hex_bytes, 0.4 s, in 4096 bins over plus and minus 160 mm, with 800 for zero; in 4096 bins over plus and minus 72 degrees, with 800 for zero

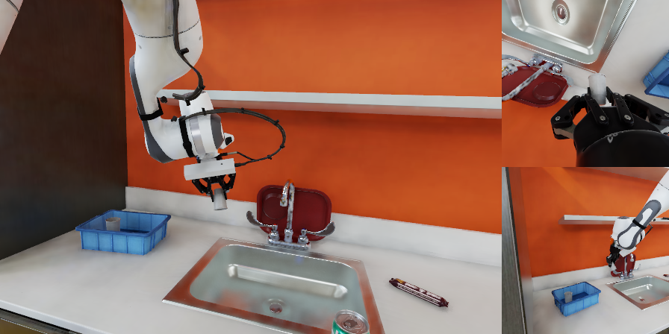R -92 240 818, 17 90 39, -98 20 -3, 39. Camera 414, 1 16 99, 100 -5 0

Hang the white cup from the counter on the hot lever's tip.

6E25889D58896C2627FEB
